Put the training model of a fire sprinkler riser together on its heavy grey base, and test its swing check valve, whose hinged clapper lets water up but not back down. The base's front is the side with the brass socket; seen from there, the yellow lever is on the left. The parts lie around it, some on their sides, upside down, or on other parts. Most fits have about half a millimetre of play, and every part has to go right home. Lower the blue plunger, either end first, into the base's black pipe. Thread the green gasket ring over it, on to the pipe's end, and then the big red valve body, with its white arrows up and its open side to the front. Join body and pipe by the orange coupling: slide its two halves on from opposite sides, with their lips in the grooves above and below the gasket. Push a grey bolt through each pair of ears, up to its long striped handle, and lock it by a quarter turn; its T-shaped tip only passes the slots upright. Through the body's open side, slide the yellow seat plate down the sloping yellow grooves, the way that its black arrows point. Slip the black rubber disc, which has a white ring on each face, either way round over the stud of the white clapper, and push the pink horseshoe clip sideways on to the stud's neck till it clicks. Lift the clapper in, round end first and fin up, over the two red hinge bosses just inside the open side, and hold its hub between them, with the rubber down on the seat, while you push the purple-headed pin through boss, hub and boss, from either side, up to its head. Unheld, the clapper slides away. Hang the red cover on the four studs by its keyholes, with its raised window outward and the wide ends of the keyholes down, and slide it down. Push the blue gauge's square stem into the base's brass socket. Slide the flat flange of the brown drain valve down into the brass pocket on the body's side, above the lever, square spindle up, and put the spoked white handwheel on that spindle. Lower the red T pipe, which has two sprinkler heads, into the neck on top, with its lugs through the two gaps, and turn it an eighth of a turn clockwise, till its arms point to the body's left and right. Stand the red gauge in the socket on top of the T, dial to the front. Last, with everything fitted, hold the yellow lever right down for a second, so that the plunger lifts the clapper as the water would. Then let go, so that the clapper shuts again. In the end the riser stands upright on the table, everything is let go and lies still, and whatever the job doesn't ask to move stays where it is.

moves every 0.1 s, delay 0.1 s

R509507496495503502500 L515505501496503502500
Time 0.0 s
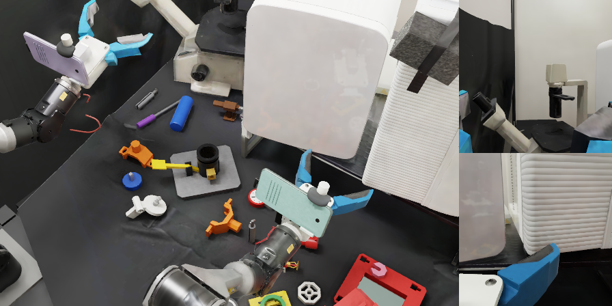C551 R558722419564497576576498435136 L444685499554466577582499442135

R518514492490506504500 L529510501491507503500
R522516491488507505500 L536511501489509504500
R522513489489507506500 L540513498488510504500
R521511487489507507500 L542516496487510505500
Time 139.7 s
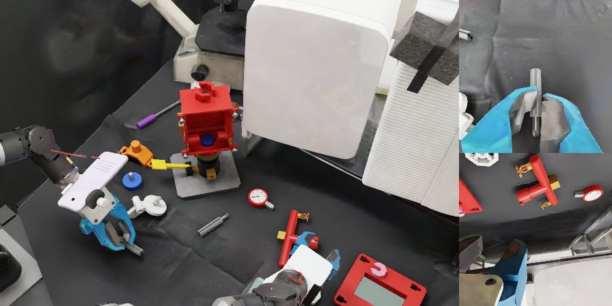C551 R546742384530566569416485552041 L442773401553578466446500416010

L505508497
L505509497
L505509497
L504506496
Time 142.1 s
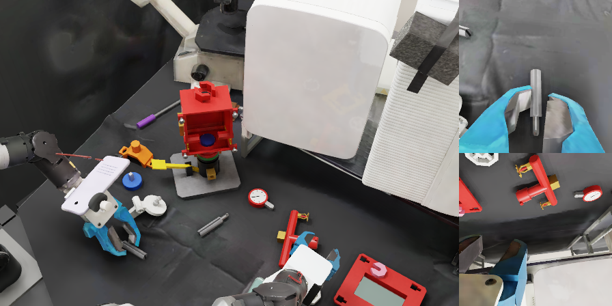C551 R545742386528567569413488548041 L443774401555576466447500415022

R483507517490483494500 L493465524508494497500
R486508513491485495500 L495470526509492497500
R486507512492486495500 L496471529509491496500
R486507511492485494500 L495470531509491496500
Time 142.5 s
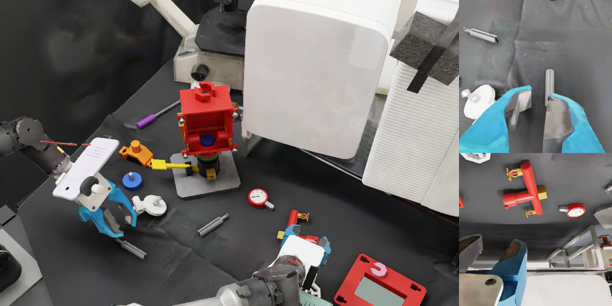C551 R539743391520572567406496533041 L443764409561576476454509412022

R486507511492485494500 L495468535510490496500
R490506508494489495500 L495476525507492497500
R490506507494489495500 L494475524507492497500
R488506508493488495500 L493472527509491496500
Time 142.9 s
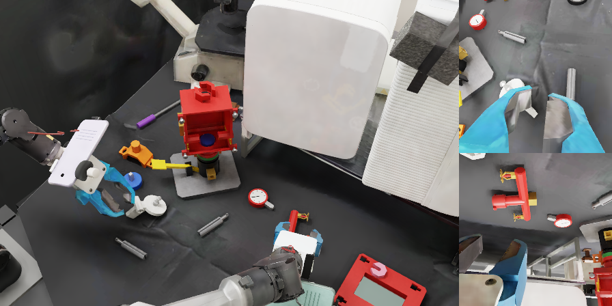C551 R535744394516575565402502522041 L443757418565574486462517409022

R486507509492486494500 L492466532511489495500
R490506506494490495500 L493474525509492496500
R490506505494489495500 L493472526509491496500
R489507506493488494500 L492469529510490495500
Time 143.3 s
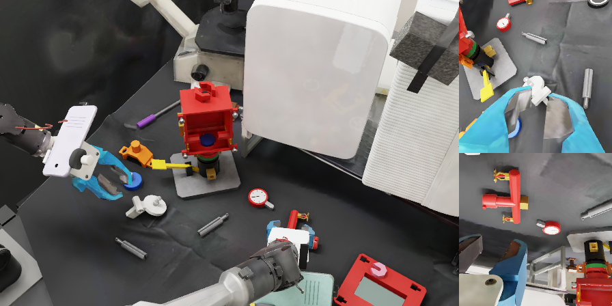C551 R531746396511578562401508509041 L441749426570572499471526408022

R486507508492486493500 L490463534511488494500
R491506505494490495500 L492471526509491496500
R491506504494490495500 L491470525509491495500
R489506505494488494500 L490466527510490495500
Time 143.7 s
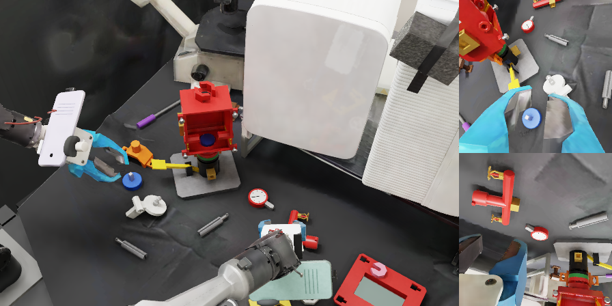C551 R527747398508581558401513497041 L440741433573568510481534408022

R487506506493486493500 L488460531512488494500
R491505505495490495500 L491468524510491495500
R492505504495490494500 L489468524510491495500
R490506504494488493500 L488465525511490494500
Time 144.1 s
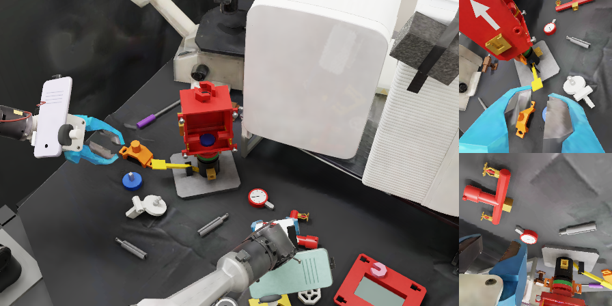C551 R523748400506583555403517484041 L438733441575562522491543410022

R488506505493486492500 L486457529512489493500
R492505503495490494500 L489465523510491494500
R493505503495490494500 L488464522510491494500
R491505503495489493500 L488461523511491494500
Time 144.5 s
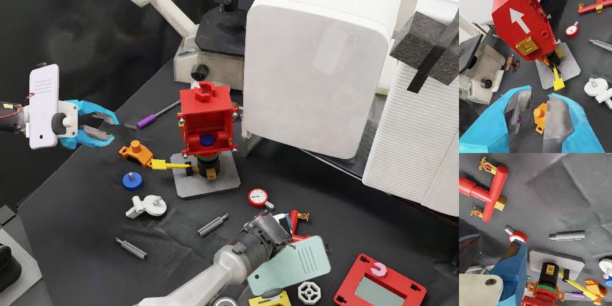C551 R519749401504586551407522471041 L436724449576555535503551414022

R489505504494486492500 L486454526513489493500
R493505503495490494500 L488462521511491494500
R493504503495490494500 L487462521510491494500
R492504503495489493500 L486459522511491493500
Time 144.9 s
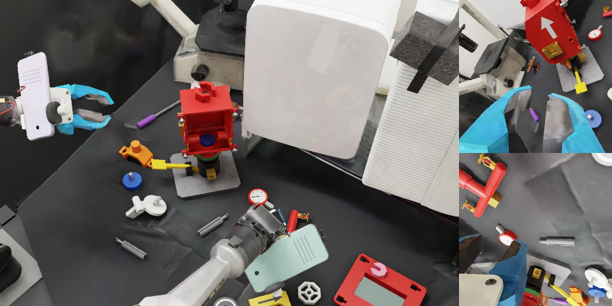C551 R515750402503588548412525460041 L434715455576547545512558419022

R489504504495486491500 L484453525513490492500
R494504503496489493500 L487461519511492494500
R494504503496490493500 L488459519511492493500
R493504504495489492500 L487456520512492493500
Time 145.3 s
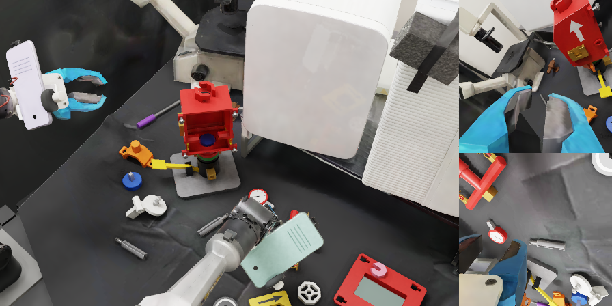C551 R511750403503590544420529448041 L431705462574537556523564426022

R491504504494487491500 L485451524513491492500
R494503503496490493500 L488458518511493493500
R495502503496490493500 L488459519511493494500
R494502504496489492500 L487460522511492494500
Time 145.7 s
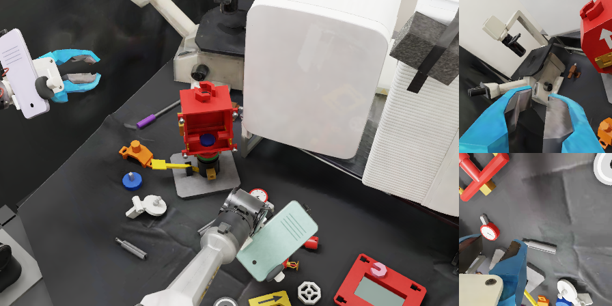C551 R508751403504591541429532437041 L428694469572526564533568435022

R492502504495487490500 L485456527512491493500
R495502503497490492500 L488465522510493494500
R496502504497490492500 L488467524510492495500
R495502505496489491500 L487466528511491495500
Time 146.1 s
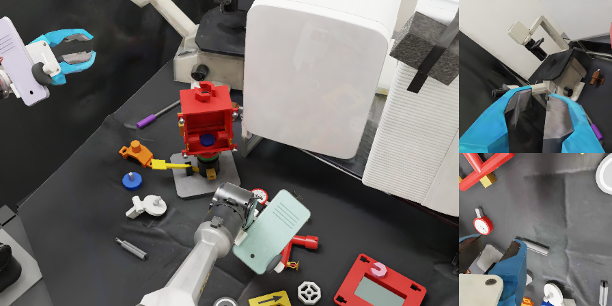C551 R505751404506592538439534428041 L426685476568515571543571444022

R493501505496487490500 L484462533512490494500
R495501504497490492500 L488469524510493496500
R494500505497488490500 L493477512507496497500
R491500507496484488500 L495485504504498498500
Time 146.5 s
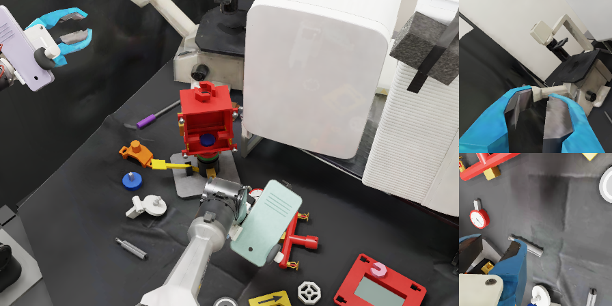C551 R502751405509593536451536420041 L423678485563506577550572453022

R489498509496481485500 L496488501503498499500
R488497510496480484500 L496490501503498500500
R488496511496480484500 L496490501
R488496512497480483500 L498491500
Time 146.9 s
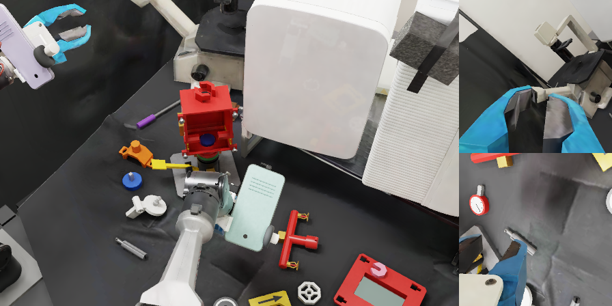C551 R496750407515593535476538411041 L422677485562505578551573455022

R487494514497480483500 L499494499
R487493515498480483500 L500497499
R486491517499480483500
R485490518499480482500
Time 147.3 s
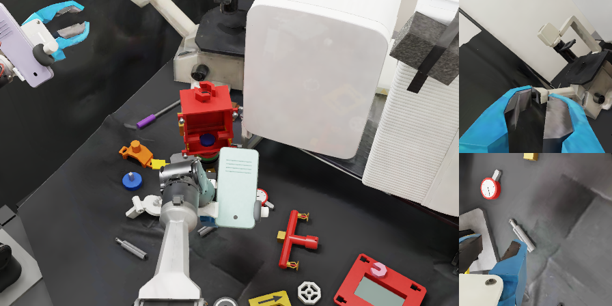C551 R492748411521591536500537407041 L422676485562504578551574456022

R483489520500480482500
R482488521501481482500
R480487522501481482500
R478486524502481482500
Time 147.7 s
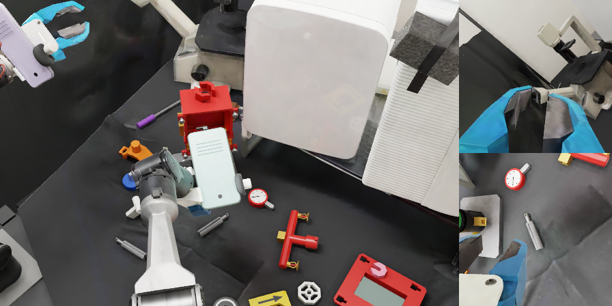C551 R485745416528587541527534410041 L422676485562504578551574456022

R475485526502481482500
R473485527503481482500
R470485528503481482500
R469486528504482482500
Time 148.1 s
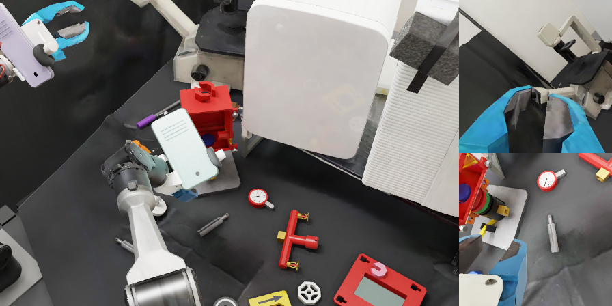C551 R476741424533581549551528419041 L422676485562504578551574456022

R477489522503487487500
R476491522503488488500
R473491525504488487500
R474491525504489487500
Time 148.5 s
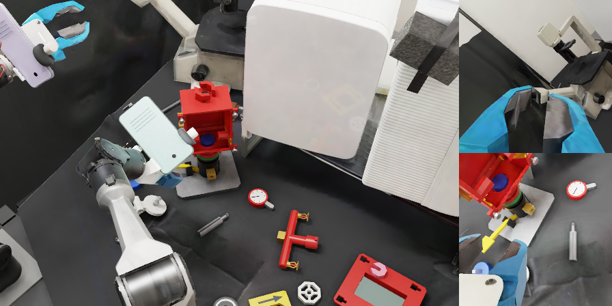C551 R466738431534575556567522429041 L422676485562504578551574456022

R469494526504488488500
R468496528504489488500
R466498530504488488500
R476498522503491490500
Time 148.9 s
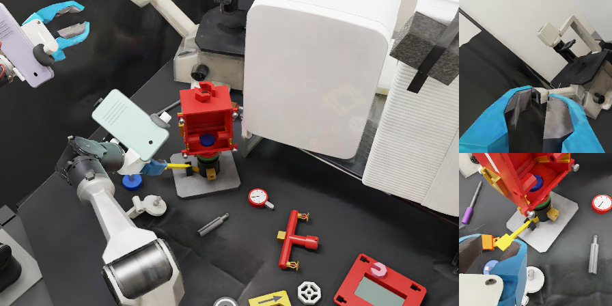C551 R455738440535569563579515440041 L422676485562504578551574456022

R477502523502493491500
R474506527503493492500
R471509532503492491500
R478507524502493492500
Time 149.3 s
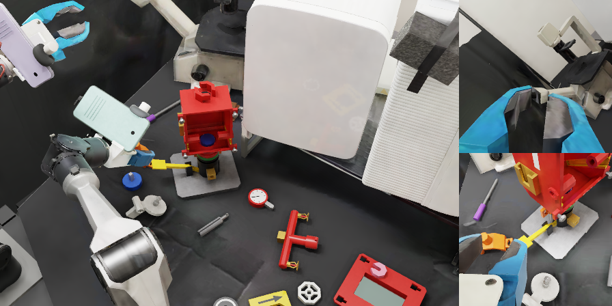C551 R448740447535567565583509446041 L422676485562504578551574456022

R480512525502494494500
R481516528502495495500
R480519532502495495500
R482516526502495495500
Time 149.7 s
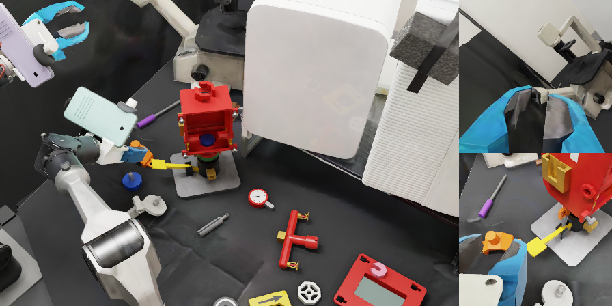C551 R443747454536566566586504449041 L422676485562504578551574456022

R487514523501496496500
R490512520502497497500
R492510519502497498500
R495510517502498498500
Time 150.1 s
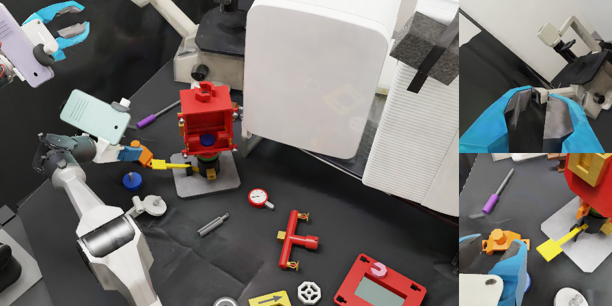C551 R439754459536566566588501452041 L422676485562504578551574456022

R497507517502498498500
R497505515502498498500
R497503514502498499500
R497503513502498499500
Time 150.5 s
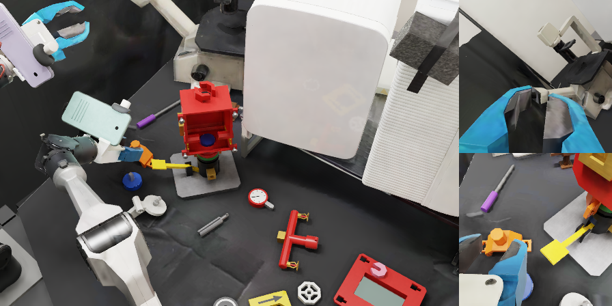C551 R439758462536566566588500452041 L422676485562504578551574456022

R497503513502498499500
R496504512502498499500
R496502511502498499500
R496500509
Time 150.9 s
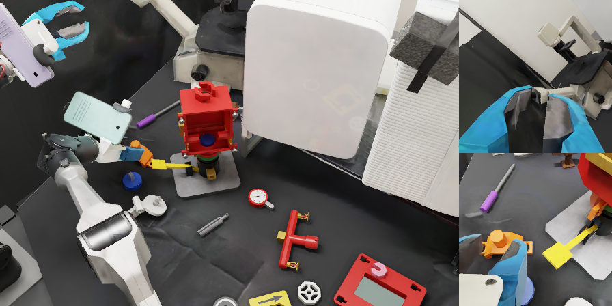C551 R439760464537566566588499452041 L422676485562504578551574456022

R497498508
R497497507
R497497507
R497497507
